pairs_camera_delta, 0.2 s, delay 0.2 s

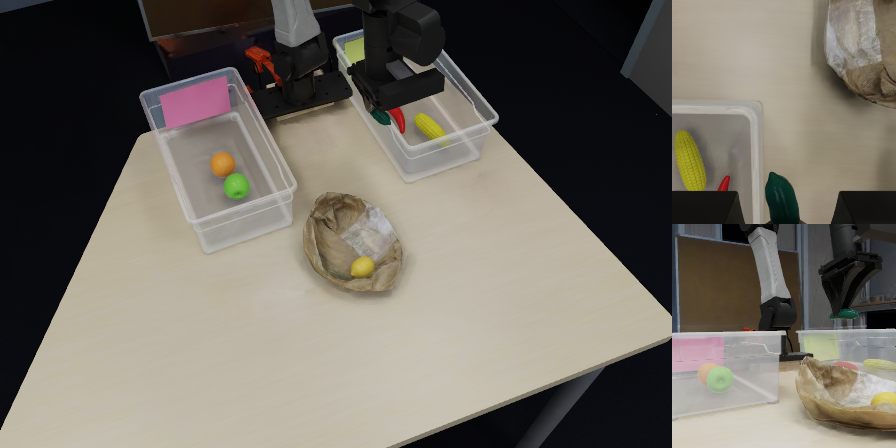R 62 -199 1055, 8 67 74, -91 35 -22, 16. Camera 880, 0 -59 -81

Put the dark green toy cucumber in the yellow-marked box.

position x=+28 y=-54 z=+45 rotation rx=+3.1 ry=+2.8 rz=-1.5 grip=-16
